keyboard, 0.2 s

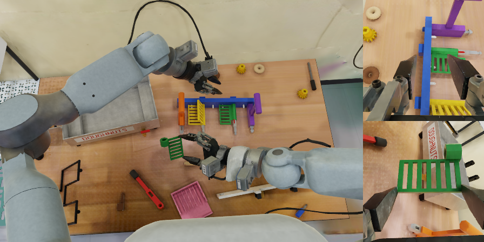R 3 815 250, -85 41 33, -14 -78 61, 77. L 126 812 455, 70 71 4, 6 -1 -100, 37. Camera 965, 0 92 38, 100 0 0

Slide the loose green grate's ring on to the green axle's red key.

R> d18 r12 w5 i14 q4 l1 x41 L> a3 r4
